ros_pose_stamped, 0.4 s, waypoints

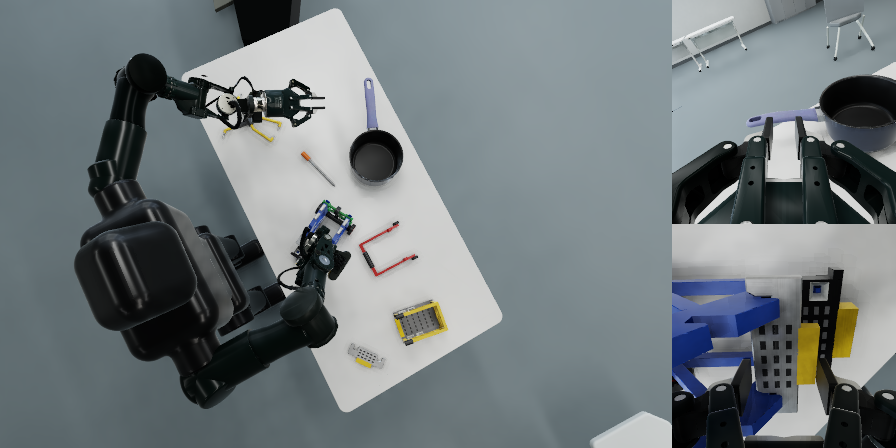R 318 -54 82, -9 13 -99, -88 -47 2, 53. L 536 291 218, 90 -32 -28, -40 -87 -30, 24. Camera 320 -207 1512, 7 13 -99, 88 -47 0
right_pose: {position: {x: 0.3178, y: -0.0543, z: 0.0821}, orientation: {x: -0.854, y: 0.514, z: 0.075, w: 0.033}}
right_gripper: {position: 0.0526}
left_pose: {position: {x: 0.5359, y: 0.2913, z: 0.2179}, orientation: {x: 0.758, y: -0.259, z: 0.598, w: 0.009}}
left_gripper: {position: 0.0237}

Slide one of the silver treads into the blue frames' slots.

right_pose: {position: {x: 0.3274, y: -0.0491, z: 0.0829}, orientation: {x: -0.854, y: 0.514, z: 0.076, w: 0.032}}
right_gripper: {position: 0.0521}
left_pose: {position: {x: 0.5357, y: 0.2915, z: 0.2178}, orientation: {x: 0.758, y: -0.259, z: 0.598, w: 0.010}}
